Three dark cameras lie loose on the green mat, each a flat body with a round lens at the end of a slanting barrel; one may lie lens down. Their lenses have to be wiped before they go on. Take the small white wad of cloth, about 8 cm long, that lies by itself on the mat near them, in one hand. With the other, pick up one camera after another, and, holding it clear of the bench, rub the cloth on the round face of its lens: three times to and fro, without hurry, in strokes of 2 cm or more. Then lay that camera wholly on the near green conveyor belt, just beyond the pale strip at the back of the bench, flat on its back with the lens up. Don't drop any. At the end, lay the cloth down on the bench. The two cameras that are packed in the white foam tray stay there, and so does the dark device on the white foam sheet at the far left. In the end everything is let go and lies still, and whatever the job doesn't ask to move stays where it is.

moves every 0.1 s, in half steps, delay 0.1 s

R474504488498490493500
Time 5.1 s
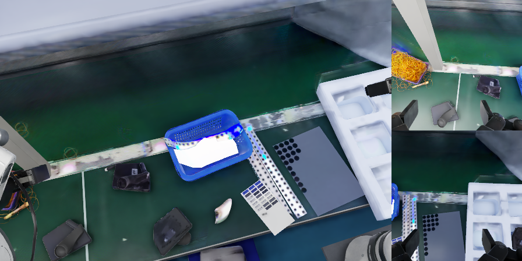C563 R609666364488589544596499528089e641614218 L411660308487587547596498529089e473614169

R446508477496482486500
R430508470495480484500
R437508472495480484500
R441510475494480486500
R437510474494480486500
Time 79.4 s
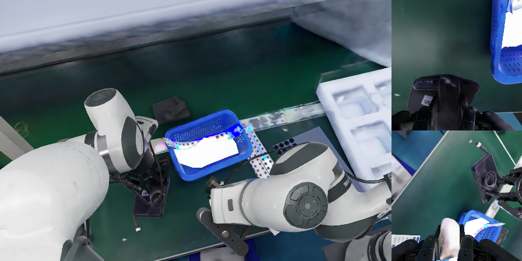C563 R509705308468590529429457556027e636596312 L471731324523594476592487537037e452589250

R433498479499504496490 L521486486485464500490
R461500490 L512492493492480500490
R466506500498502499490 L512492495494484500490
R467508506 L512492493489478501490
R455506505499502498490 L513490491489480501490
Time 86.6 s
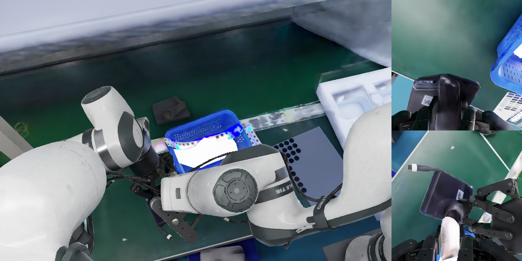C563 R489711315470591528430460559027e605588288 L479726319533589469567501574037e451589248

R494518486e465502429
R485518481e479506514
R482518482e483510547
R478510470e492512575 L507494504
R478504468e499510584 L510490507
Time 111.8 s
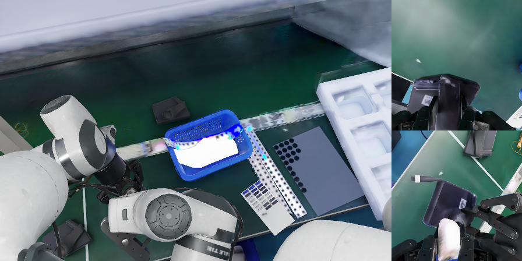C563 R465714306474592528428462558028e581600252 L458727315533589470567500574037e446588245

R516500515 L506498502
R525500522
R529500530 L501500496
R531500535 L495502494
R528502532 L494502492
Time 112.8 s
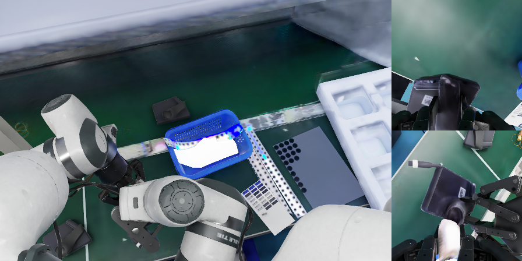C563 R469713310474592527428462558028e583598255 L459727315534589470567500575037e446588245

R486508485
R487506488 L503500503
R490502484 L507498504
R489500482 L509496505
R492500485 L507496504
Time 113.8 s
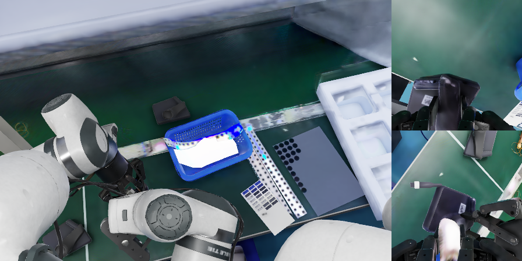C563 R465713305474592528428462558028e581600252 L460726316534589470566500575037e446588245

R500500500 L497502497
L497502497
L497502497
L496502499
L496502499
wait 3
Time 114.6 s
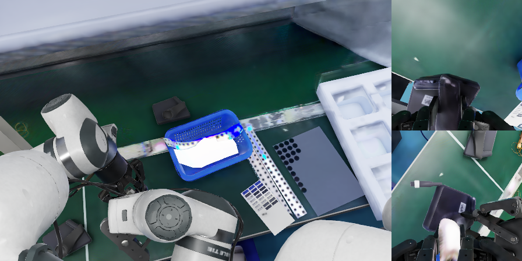C563 R465713305474592528428462559028e582600252 L459727315534589470566500575037e446588245

hold
R517484499
R534470498
R552470495
R554478500
R552490508 L490514520504504501490
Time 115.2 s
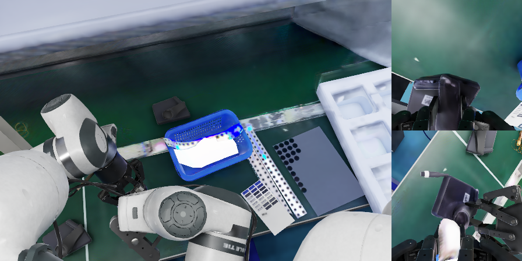C563 R472709306474592528428462559028e589596254 L459727315534589470567500575037e446588246

R545494503 L475526540506508500490
R537498503 L470532549511520499490
R530498503 L475526547513530498490
R522498503 L478518544517532499490
R515498498 L474518542515534498490
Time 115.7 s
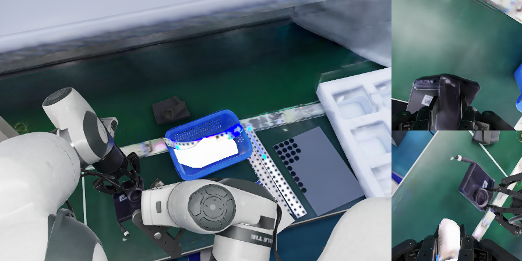C563 R482708308474592528429462559028e597592256 L453733325529592473579493561037e450591255

R507500498 L472520544515534500490
L475518547515534500490
L476516545515534500490
R499500496 L474516542513534500490
R499500496 L471516546513534500490
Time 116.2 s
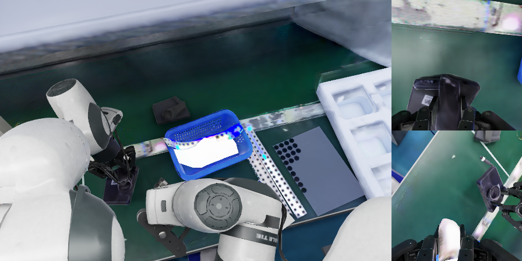C563 R484707308474592528429462559028e599591256 L446737336521595477594487531037e452595263

L473514546512534502490
L473512546512534502490
L473512546512536502490
L473514546510536501490
L473512546510534503490
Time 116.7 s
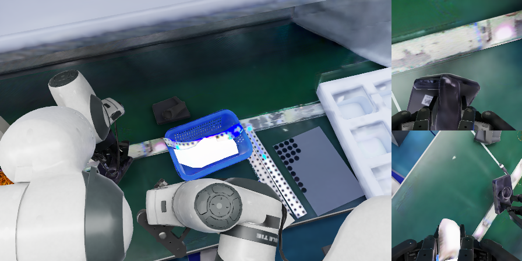C563 R484707308474592528428462559028e599591257 L438741348513598482599486496037e453599270

L475510549510534503490
L473508546509536505490
L473510546507536504490
L475510549507536504490
L473512548507536504490
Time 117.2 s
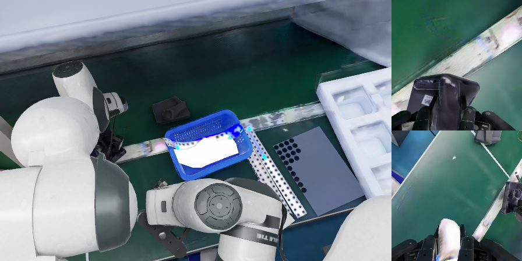C563 R484707308474592528428462559028e599591257 L431744361504599487591491459037e453604277

L471512546507536504490
L473514546505536504490
L475514547505536506490
L475516547505536506490e484524526
L478516545505536506490e482524524
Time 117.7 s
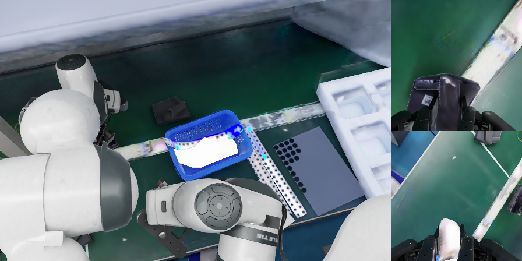C563 R484707308474592528428462559028e599591257 L424747371496600492574497432037e452610284

L474518544503522503490
L477520541501508502490
L487520536500506500490
L494510519
L496510511
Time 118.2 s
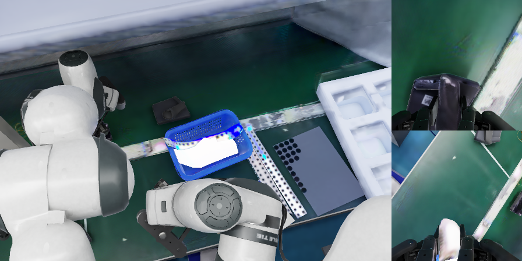C563 R484707308474592528428462559028e599591257 L418752380492600494562500422037e449617290

L497512510
L498518514
L498514512
L499510510
L499510510
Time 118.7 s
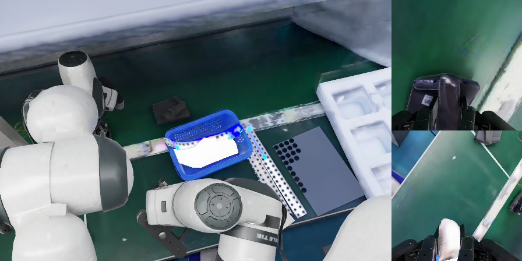C563 R484707308474592528428462559028e599591257 L417756382492600494562500422037e448620292

L498512512
L499512510
L502504507
L503500505
L503498503
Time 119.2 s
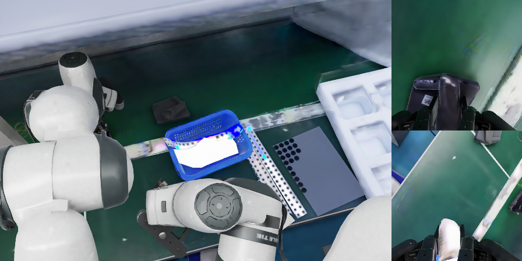C563 R484707308474592528428462559028e599591257 L416758383492600494562500422037e447622294

L503500503
L503500503
L503500503
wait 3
L500500500502500501519
L500500500502500501519
L501500498500500500519
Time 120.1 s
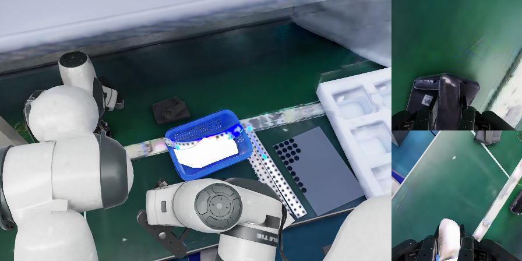C563 R484707308474592528428462559028e599591257 L416758384493600495562500422040e447622294

L501498498500500500512
hold
hold
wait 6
L500470500
L500442500
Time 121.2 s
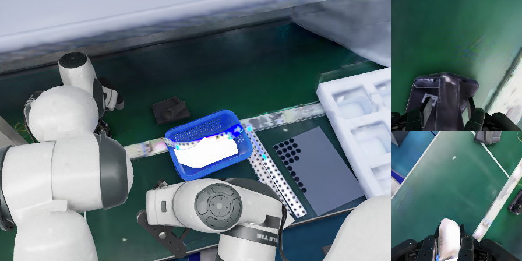C563 R484707308474592528428462559028e599591257 L416757384493600495562501422056e447621293

L499440475
L494462450498498501500
L493490435499494502500
L495494436500492500500
L495498434500492500500
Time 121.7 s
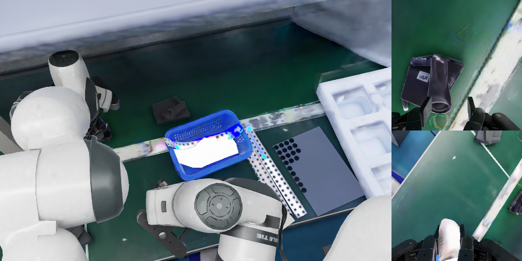C563 R484707308474592528428462559028e599591257 L415747374493600494564500423056e448611285

L493500435500492500500
L493502435499492502500
L495502436499492502500
L495500436501492502500
L495500436502492501500
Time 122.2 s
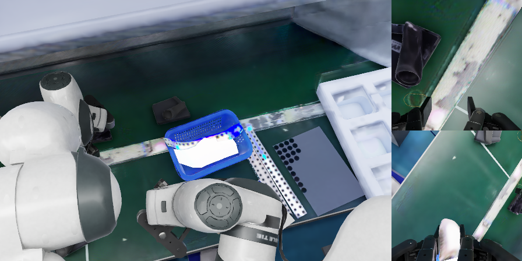C563 R484707308474592528428462559028e599591257 L414747357493600493570500429056e447604277

L493498435500492500500
L492498437500492500500
L492498437499492502500
L495498436499492502500
L495496436499492502500
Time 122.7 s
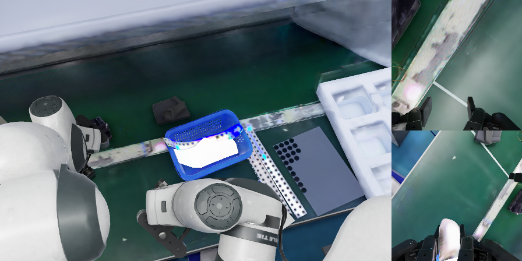C563 R484707308474592528428462559028e599591257 L412747340494600493575500434056e446597267

L493494435502494501500
L493492435502494501500
L493492435499492502500
L494490438499492502500
L493490439499492502500
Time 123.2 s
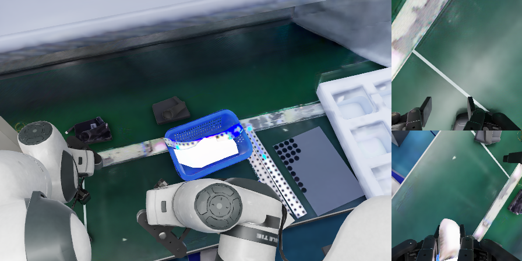C563 R484707308474592528428462559028e599591257 L411746323494600492580500440056e443592256

L492490437502492501500
L492490437500492500500
L495494463
L495496469499496502500
L495498469
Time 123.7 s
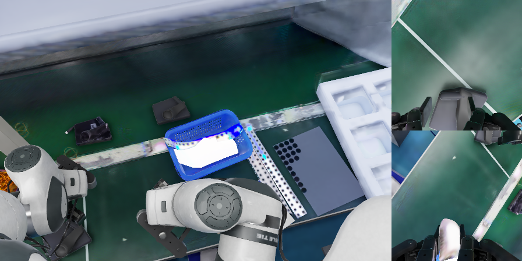C563 R484707308474592528428462559028e599591257 L410744308495600492583500445056e440588244

L494496458499496502500
L492494477
L495500484
L496504486499498502500
L495504482
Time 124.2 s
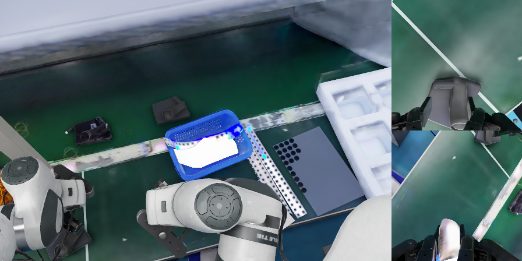C563 R484707308474592528428462559028e599591257 L409744301495599491584500447056e438587238

L494502486
L496502486
L495502488
L495502488500498500500
L495500490
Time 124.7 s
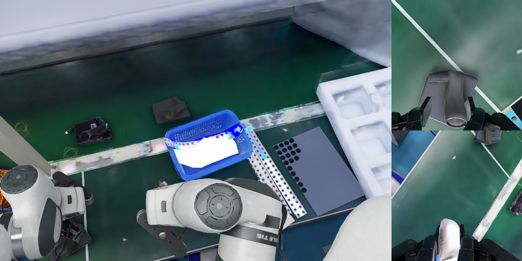C563 R484707308474592528428462559028e599591257 L409745297495599491585500447056e438587237

L495500496
hold
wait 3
L499516498
L502532492499504502500
L504542495
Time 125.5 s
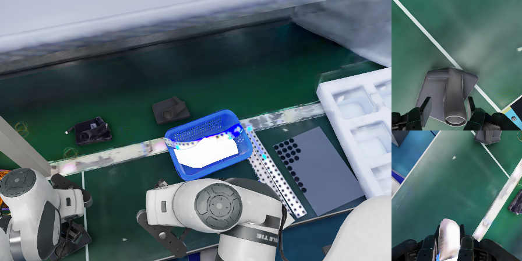C563 R484707308474592528428462559028e599591257 L408747296495599491585500447056e437587238

L504536501
L501528502
L501524502
L501518502
L501514502
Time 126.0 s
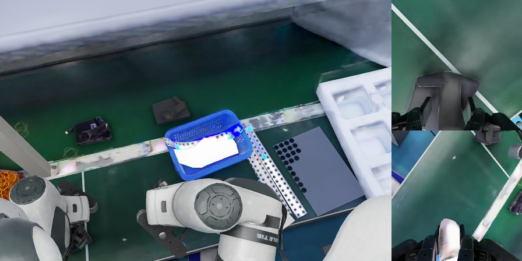C563 R484707308474592528428462559028e599591257 L409755295494599491584500446056e439590250

L499508502500500500460
L498504501500500500460
L499500502500500500460
L499500502500500500460
L499500502500500500463
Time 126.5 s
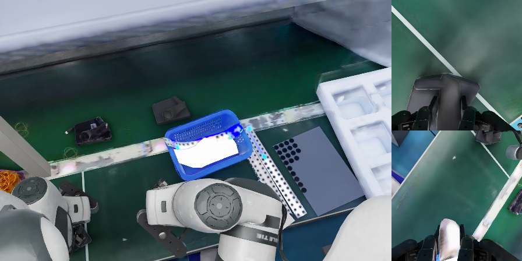C563 R484707308474592528428462559028e599591257 L409756295494599491584501446037e439591253

L499500502500500500463
L499500502500500500463
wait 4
L499474510500496500490
L498448520499490498490
L495444538497478495490
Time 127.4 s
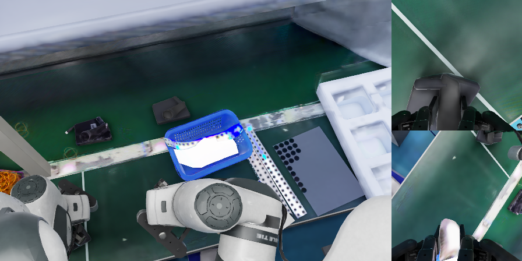C563 R484707308474592528428462559028e599591257 L409753297494599491585501448037e440591252

L490464551494466494490
L495492563494464494490
L502500570492464493490
L523490555492464493490
L542482540492464493490
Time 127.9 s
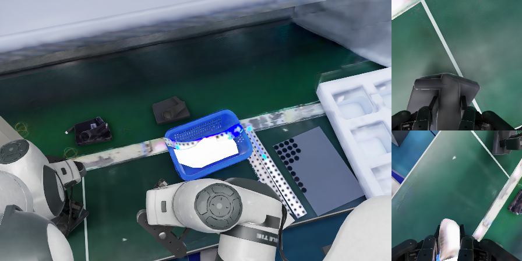C563 R484707308474592528428462559028e599591257 L408747311503599486597494477037e441590252

L563474528493464496490
L562476515491464495490
L562472509489464495490
L564472509489464495490
L565472505489464496490
